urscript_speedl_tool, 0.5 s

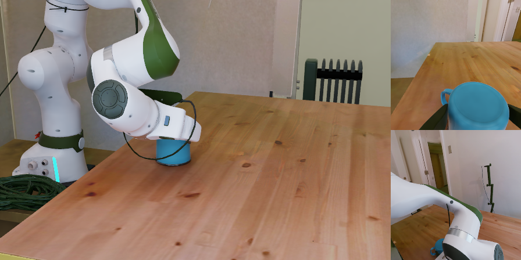R -53 407 1200, 30 50 81, 94 1 -35, 84. Camera 466, 0 31 95, 100 0 0

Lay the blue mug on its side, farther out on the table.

speedl(in_tool([0.000, 0.001, 0.000, 0.00, -0.01, 0.00]), a=5)
rq_move(57)
